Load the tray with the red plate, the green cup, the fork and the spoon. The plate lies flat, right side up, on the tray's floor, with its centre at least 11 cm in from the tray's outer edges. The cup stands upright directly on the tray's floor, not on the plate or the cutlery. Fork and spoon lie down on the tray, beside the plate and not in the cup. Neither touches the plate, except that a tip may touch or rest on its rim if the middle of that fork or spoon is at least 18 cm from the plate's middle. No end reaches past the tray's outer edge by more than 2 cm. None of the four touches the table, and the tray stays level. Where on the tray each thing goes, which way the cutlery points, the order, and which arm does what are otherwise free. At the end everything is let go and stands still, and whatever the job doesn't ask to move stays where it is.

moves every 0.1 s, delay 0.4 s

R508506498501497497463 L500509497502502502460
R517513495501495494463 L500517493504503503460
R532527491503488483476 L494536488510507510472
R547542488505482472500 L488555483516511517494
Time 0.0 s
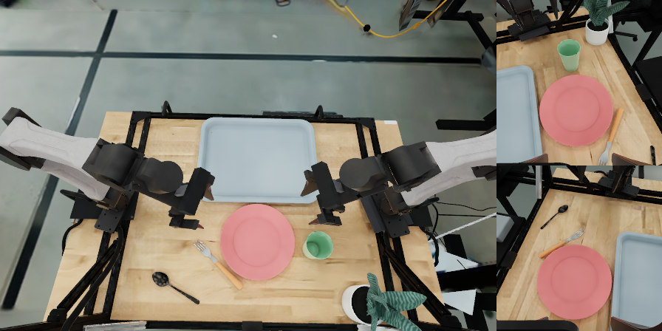C565 R538666298427567486481500598073 L476667295573566481473501404073

R552556485505477463509 L486572477524516526511
R551563484504476459500 L483581475531519531500
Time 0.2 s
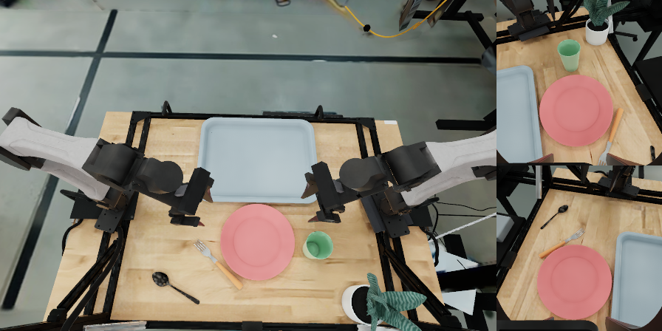C565 R538665298427567486480499598039 L477667294573566480473502404039

R539563487503481466500 L484581473533521531500
R530560490502486476500 L488572473531521526500
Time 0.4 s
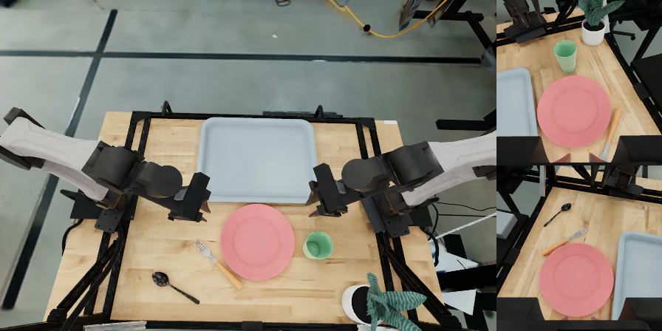C565 R542668296432571482474500597039 L477670290570568479467505406035

R520544495501492486500 L493564480523516518500
R514532498501496491500 L496561486517511512500
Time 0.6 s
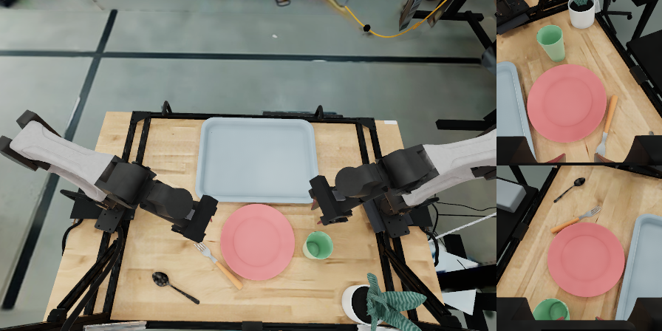C565 R549679293453585477462504593036 L475686283553583484453512412032

R505519498500498495500 L497543497510505507500
R502514498500498497500 L500528501506502503500
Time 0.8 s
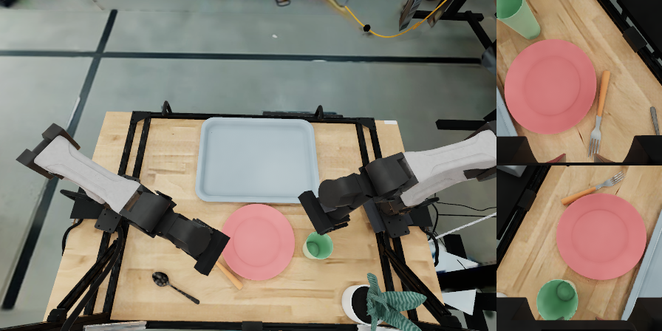C565 R552685292462589475458507591036 L474695278542590489444516419032

R504515499500498496500 L499518504504501502500
R506516500501498495500 L498516505503501502500
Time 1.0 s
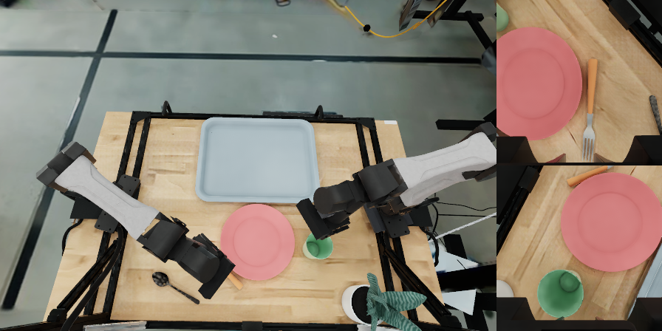C565 R555690292468591475457509590036 L473704274534594495437519425032

R507516500501499494500 L495517506504501503500
R508515500501499494500 L493518507504501504500
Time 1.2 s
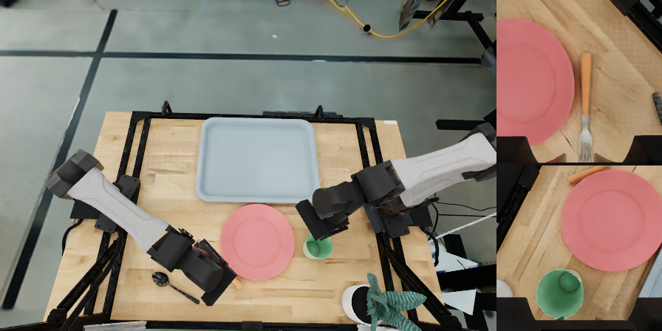C565 R554690292466591475457509590036 L473708274533594496436519426032

R508515500501499494500 L492517507505501504500
R508514500501499495500 L493516507505501504500
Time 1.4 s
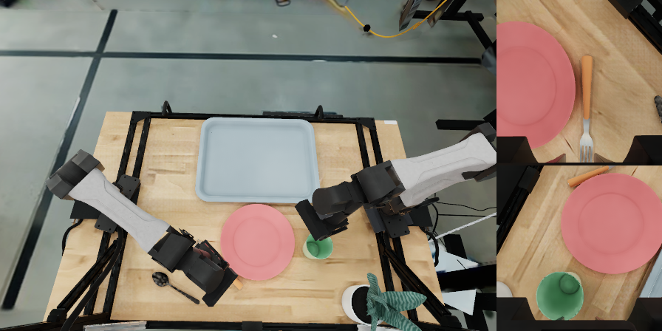C565 R554690291466591475456509590036 L474708273534594496436520426032

R508514500501499495500 L493516507504500504500
R507512500501499495500 L493516507504500504500
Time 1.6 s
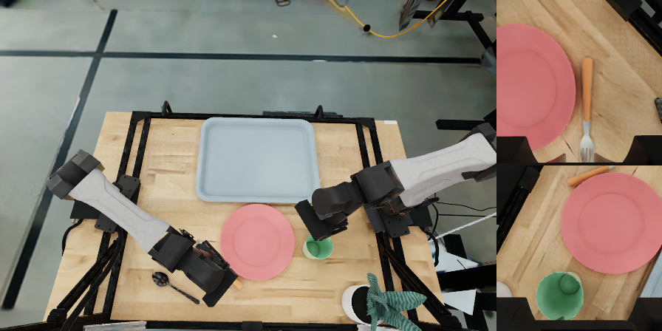C565 R554690291466591475456509590036 L474708273535594495436520426032

R504507500500499497500 L493516507504501505500
R502502500 L493513507504501504500
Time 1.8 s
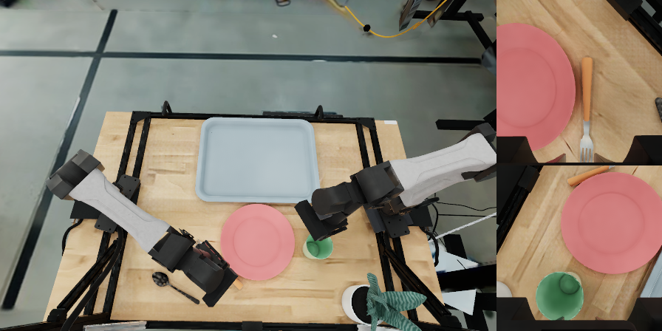C565 R554691292467591475456509590036 L475708273535594495436520426032

L495508505503500503500
L497503503
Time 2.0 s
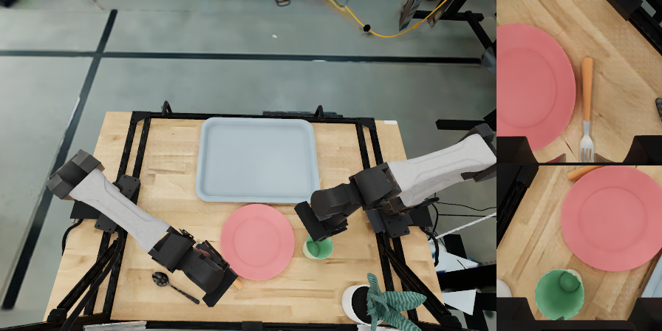C565 R555693292470592475456510589036 L474710273534594496436520426032

hold
hold
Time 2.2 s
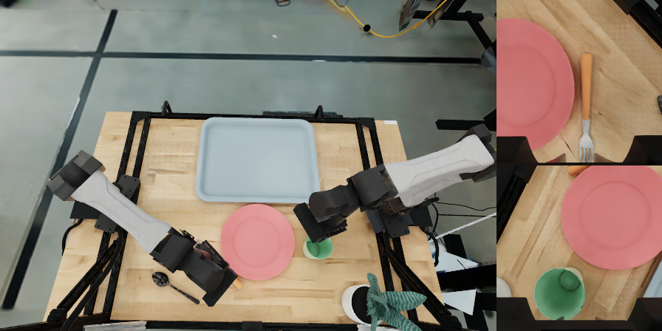C565 R556694291471592475456510589036 L473712274532595497435520426032

hold
R497503500500500501500 L502504499500500500500
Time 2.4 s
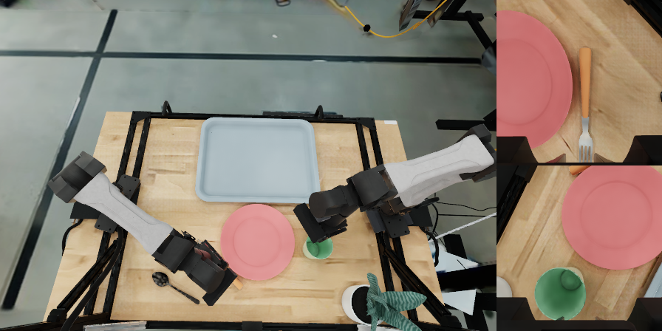C565 R556694291471592475456510589036 L473712275532595498435520427032

R493507498500500502500 L505508497499500499500
R488518496500499503500 L509521496499500498500
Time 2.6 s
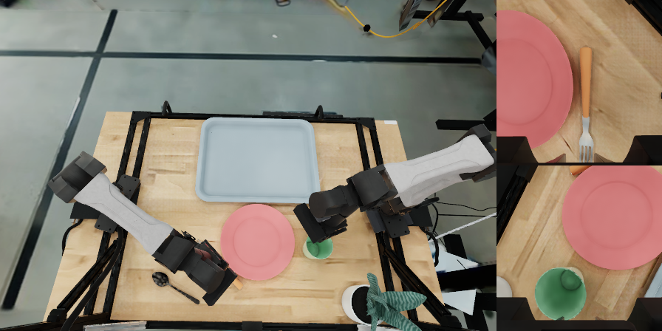C565 R556694291471592475456510589036 L473713275531595499435520427032

R483527495499499504500 L513531494499500497500
R484535495500499502500 L511539495
R487536495500500501500 L510540496500500498500
R488525496 L509528496
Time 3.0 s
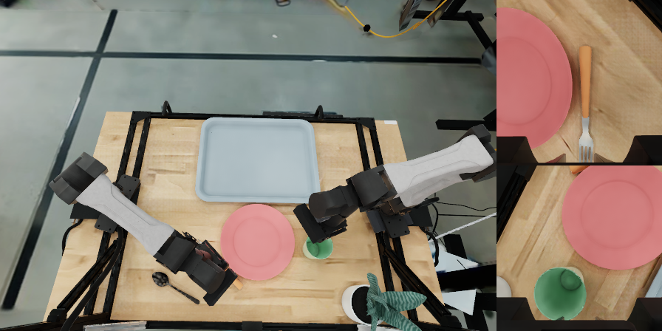C565 R555696291471592475455510589036 L473715275531595499435520427032

R489515496500500503500 L511516494498500497500
R489506496500500503500 L510505494497500496500
